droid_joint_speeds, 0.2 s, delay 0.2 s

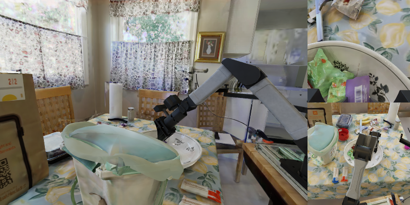R joints -31 136 88 -2 -8 -1, 477 -254 47, 62 -20 -76, -41 -90 -11, 40. Camera 423 456 405, 14 -97 -22, -99 -16 5

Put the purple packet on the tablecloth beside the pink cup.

[0.00, 0.01, 0.01, 0.02, 0.00, 0.00, 0.51]
